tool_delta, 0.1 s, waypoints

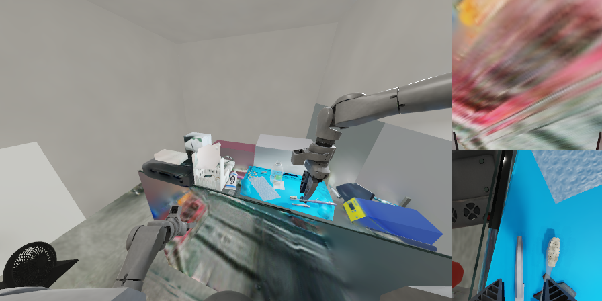R 357 415 450, -4 100 1, 16 0 99, 33. L -236 694 501, -1 76 65, 100 0 1, 119. Base. Camera 490, 0 41 91, 100 0 0

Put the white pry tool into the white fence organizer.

R496497505500499501501 L500500500500500500499 B500500500
